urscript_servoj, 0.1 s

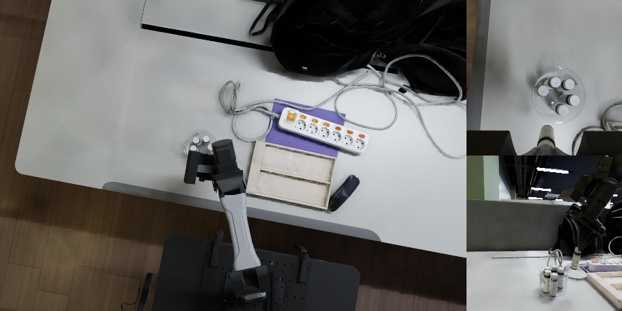R joints 22 108 97 -58 -23 -66, 383 187 181, 16 48 -86, 98 0 18, 18. Camera 326 114 1508, 7 2 -100, 18 -98 -1
servoj([0.3865, 1.8893, 1.6937, -1.0107, -0.3981, -1.1533])
rq_move(193)

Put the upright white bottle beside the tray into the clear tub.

servoj([0.4528, 1.9861, 1.8535, -1.0077, -0.3617, -0.8919])
rq_move(213)
